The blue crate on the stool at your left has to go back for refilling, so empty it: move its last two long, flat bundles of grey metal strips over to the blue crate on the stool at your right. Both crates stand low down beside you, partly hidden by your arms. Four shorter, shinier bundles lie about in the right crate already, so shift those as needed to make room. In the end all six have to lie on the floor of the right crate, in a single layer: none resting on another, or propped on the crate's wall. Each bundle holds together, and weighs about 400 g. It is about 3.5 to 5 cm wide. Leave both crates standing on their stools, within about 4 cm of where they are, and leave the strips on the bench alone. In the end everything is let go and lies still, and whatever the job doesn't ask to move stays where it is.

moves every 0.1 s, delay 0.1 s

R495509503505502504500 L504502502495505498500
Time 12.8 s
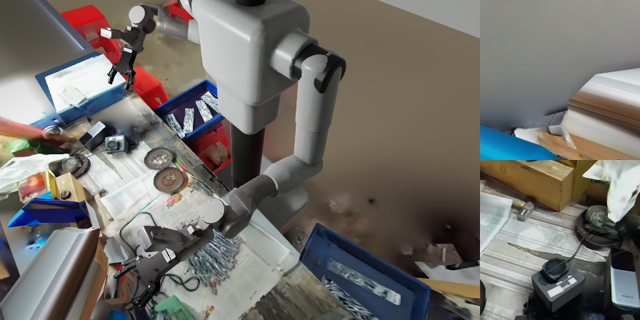C553 R383661464464560428410498544070e487637515 L433663285419526447445500584071e550657371

R489519506510505509500 L508504505490509496500
R493531512517501514500e519487506 L516512511484516491500
R497540519523497517500e522482509 L519517519480523488500
R518544530526488512500 L525520521479526486500
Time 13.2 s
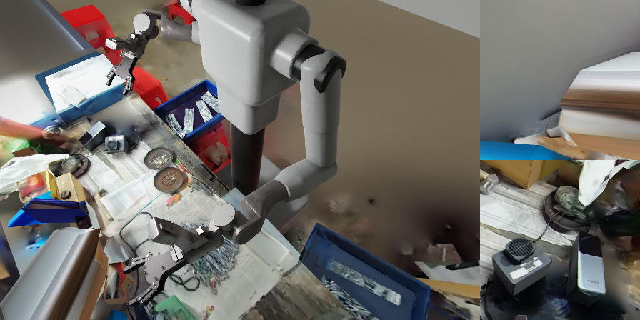C553 R378670469450565442414473544070e491635515 L436664288412523458462519590071e560654365

R534541536524481506500 L528521523479527485500
R542537545523479502500 L533520523480528485500
R545533546521479499500 L536519523481528485500
R547527547519479497500 L542518522483528484500
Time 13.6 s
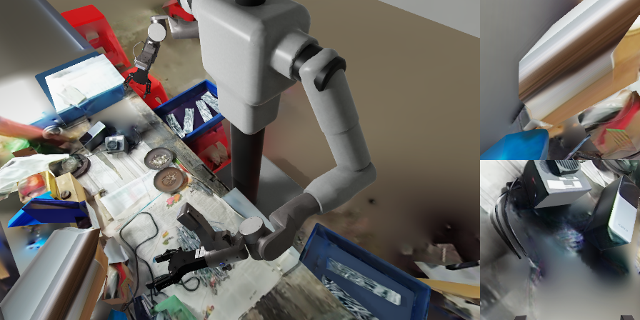C553 R391685483457577453411455506070e499624521 L447671299406533488506550587071e577642353

R548522547518479496500 L545517523485529484500
R549517548518479495500 L551520524487530483500
R550514548517479493500 L556523525489529482500
R551507547517479490500 L559524523493526483500
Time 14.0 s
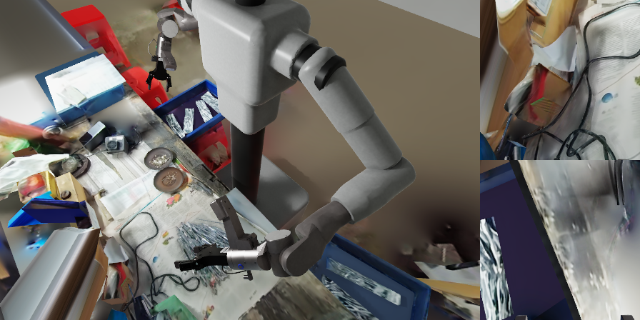C553 R411693501475590464414463466070e504611526 L466678310418554518552559562071e588627342

R551501546517479488500e505477505 L560524522495524483500
R545495539515481487500e502481505 L561524520498521483500
R537491531513485488500 L562522520500519483500
R526490522510488490500 L563522520501516484500
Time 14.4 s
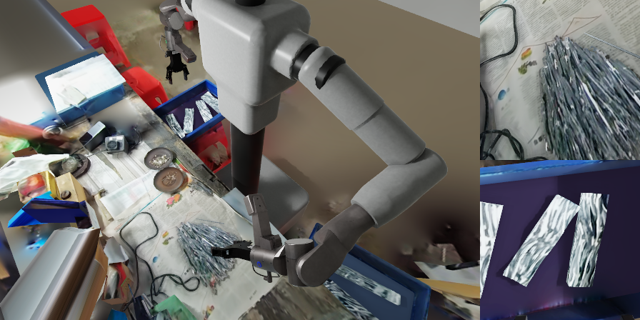C553 R431694518499598481423488437070e505601529 L491688320443572539582545535071e593613336

R519492516507491492500 L563521520502515484500
R509496508504496496500 L565519519504513483500
R503498503 L565518517505510483500
L566518515505507483500
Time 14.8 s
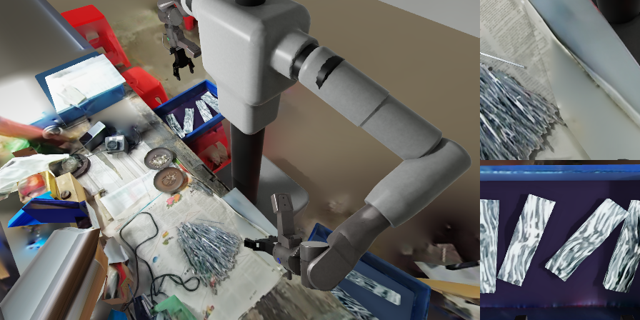C553 R437691523510599490429500429070e504595531 L517695328470580551595524518071e595602333

L566518514504505483500e497472490
L566520510503501483500e497475492
L568523508503498482500
L567526503500492482500
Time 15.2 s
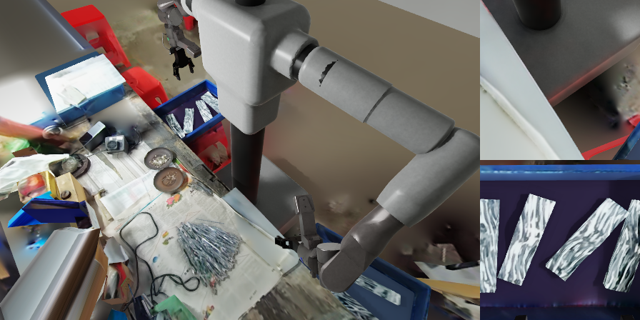C553 R437691523510599490429500429070e504595531 L543703332492582556599500514071e595594331

L564527498497488483500
L561529492493483485495
L558531485489480487495
L555530480486477489500
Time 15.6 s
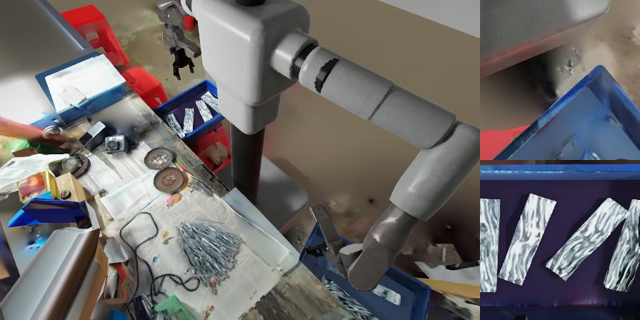C553 R437691523510599491429500429070e504595531 L568715329501587550592480533068e600595337

L555529476483476490500
L555526474480474491500
L554523474478473493500
L541518481480476496500
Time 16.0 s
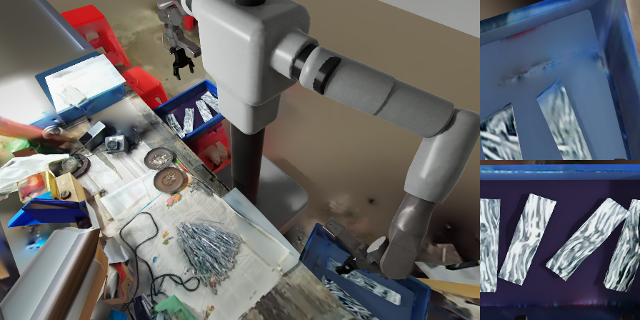C553 R437691523510599491429500429070e504595531 L590727318500597524571483568066e608599350

L529513488483479498500
L517508493488485499500
L511505497491489499500e504509525
L504502498495494500500e502507516
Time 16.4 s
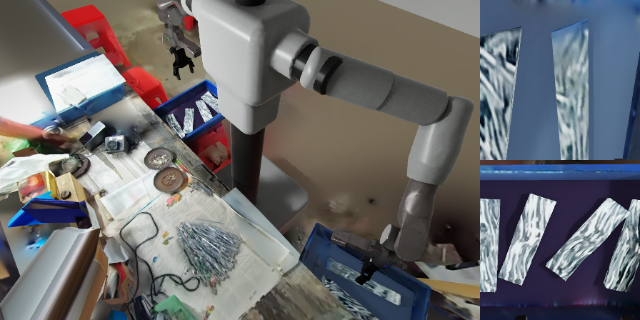C553 R437691523510599490429500429070e504595531 L601732313501600503550498586066e612602362

hold
L498499497
hold
hold
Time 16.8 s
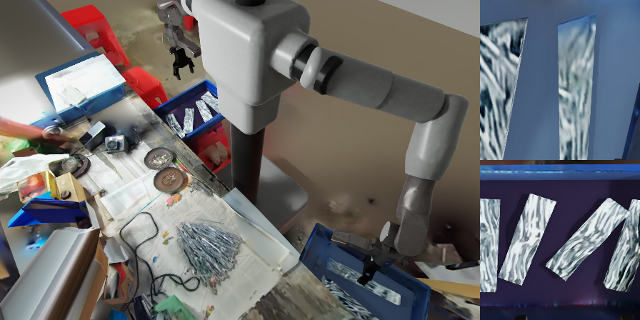C553 R437691523510599490429500429070e504596531 L602732313500600500547500588066e612604366

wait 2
R492511495497504503500 L503510501499501497500
R484521491495508507500 L506521502497501494500
R474538482495512509500 L509535504495501491500
R468549475495514510500 L509543505494501489500
R471557467497512510492 L505543506496501491500
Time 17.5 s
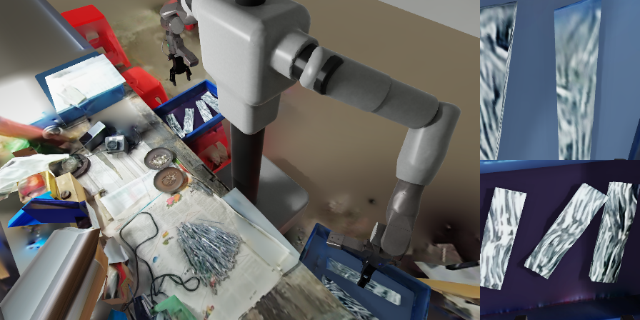C553 R430702520498599486421490439070e505606527 L605742312511599493549501587066e610610365

R477561467500510509492 L501539504498501495500
R487556467499508511491 L501529502
R495550471498506513495 L501522501
R502538480498505510495 L500513500500500499481
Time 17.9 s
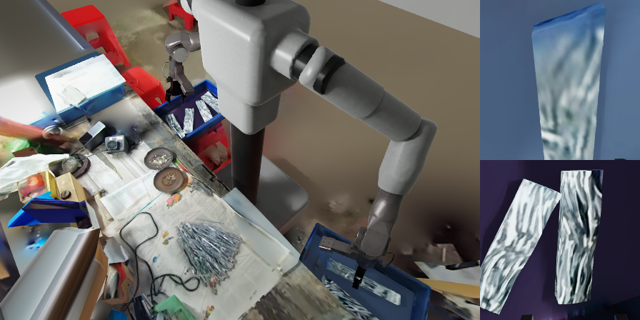C553 R421724510480597489417477450060e505623517 L607755314517598490550500587066e604621365

R503528486498504507500e503503495 L500508501500500499481
R501514493499502504500e498496506 L500504501500500500460
R505506498 L501503502500500500460
L501502502500500499462
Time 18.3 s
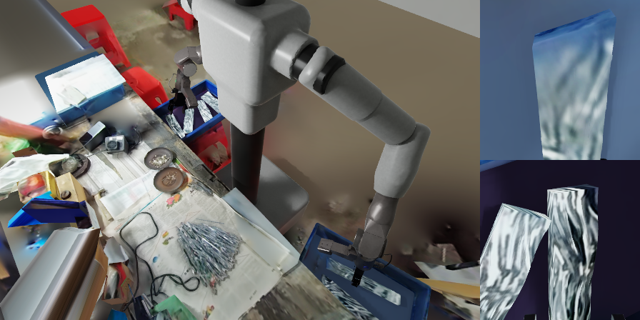C553 R422734505471595488417469454057e507626514 L606758313518598490549500587035e603624365

L501502502500500499469
L501489502500500500469
L501476502500500500469
Re495494510 L503461499
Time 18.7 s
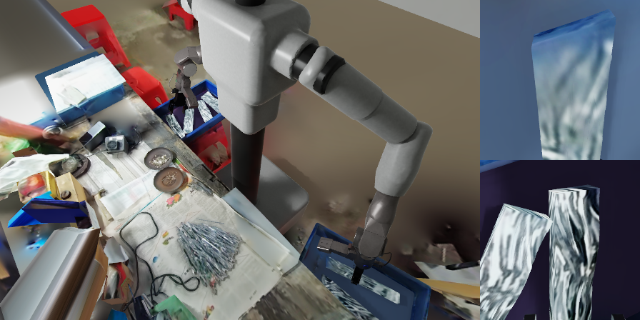C553 R422734505471595488417469454057e507625514 L606756314517598490549500587032e604621365

Re494492511 L503454498
L503462499
L503473500
L503486500
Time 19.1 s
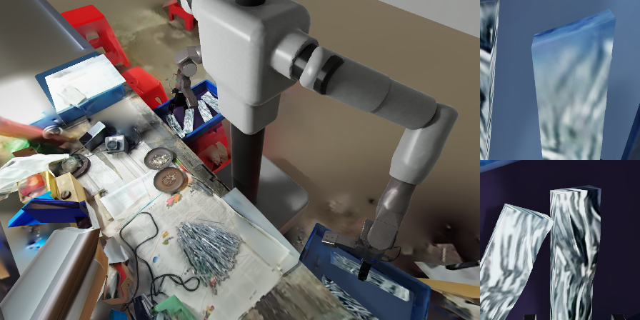C553 R422734505471595488417469453057e506624516 L606741314517598490549500587032e610609366

L502495499
L502499500
hold
hold
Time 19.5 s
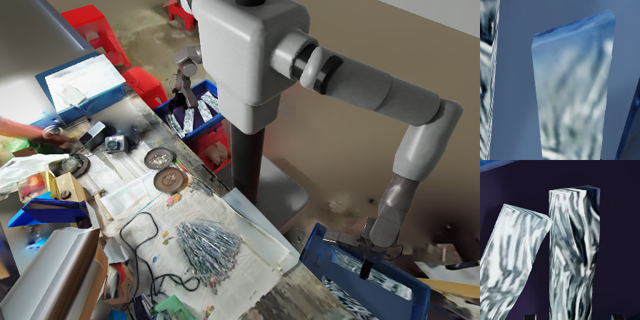C553 R422734505471595488417469454057e506624517 L606738314518598490549500587032e611607367

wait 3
R495508498504501498500 L495489498501494503490
R491517496508501496500 L489479498503488506490
R484525488511501494500 L477464493504484510490
R481531487514502493500 L469454491505482513490
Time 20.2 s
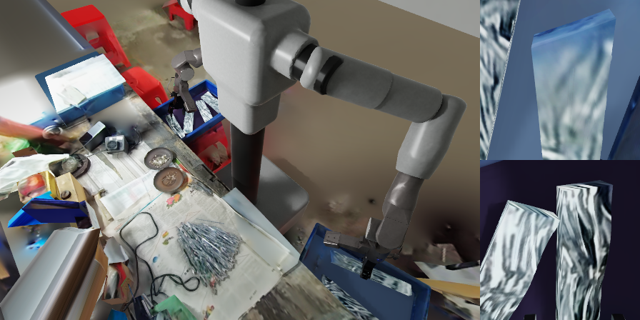C553 R421739506476597498415478453057e502628515 L603732314513599495538499593032e612604368

R482530485511502495500 L460452485505483512490
R487528487507501496500 L455455484505485511490e500505508
R494523493505500497500e478515493 L448459483505488510490e498509500
R495517495504500497500e483510495 L444462483505488509490
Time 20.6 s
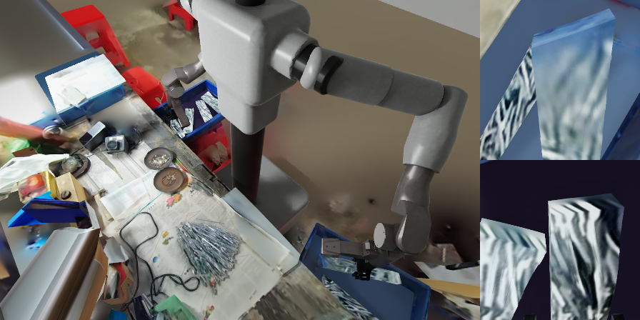C553 R416751503483598513412492452057e492639510 L587714310497600506515494599032e613602370

R498511498502500498491 L441465484506490507490
R497505497500500500491 L439469486507491506490
R498503499500500500460 L436474491509491504490e490493457
R498502499500500500460 L435477496510491504490e486488451
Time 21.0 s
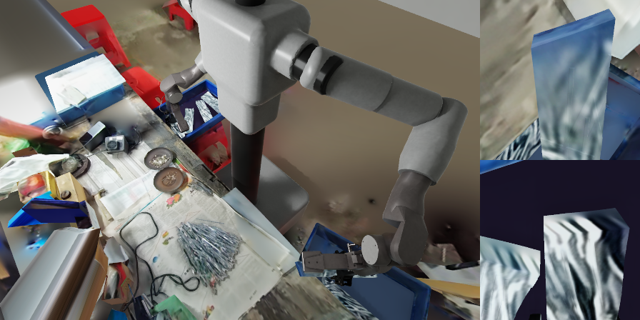C553 R416755502486598516412495452044e488642509 L563701305486598516498484599032e610604361

R499501499500500501462 L437481504513492503490
R499500499500500501462 L438483508516490503490
R499489500499500501462 L437482511518487506490
R500478500 L438481513519485508490e478493466
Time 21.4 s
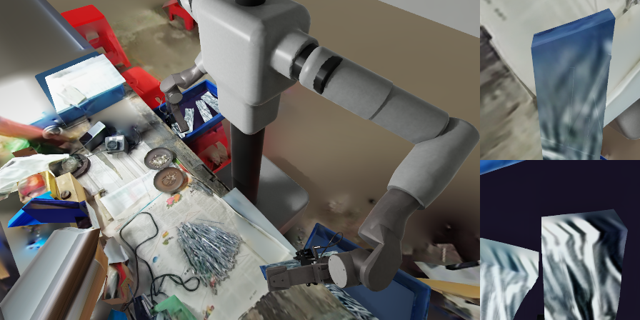C553 R416754502485598516412495452038e488641509 L537693308476591533484462591032e603602343

R499474502500494501490 L439480513520481512490e483498477
R499477502500488501490 L442479512520479513490
R498487504501480500490 L441479509518476516490
R497495505502474500490 L437476506516474519490
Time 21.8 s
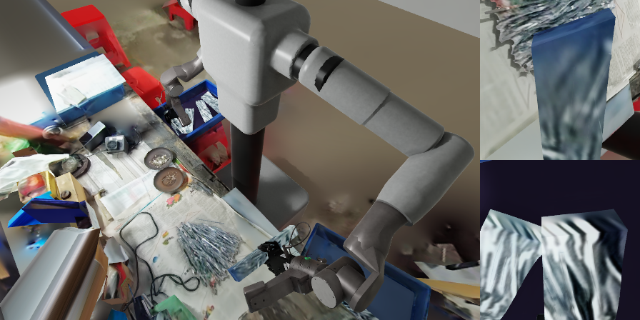C553 R416746502483598513419494442038e490636514 L512684314450573546468435569032e597606338

R498498505502472499490 L434475501514473522490e492562538
R500499506502472499490 L431472497511472524490e482565545
R497499506502472499490 L434474493508473521490
R497500505502472499490 L434472492508474521490
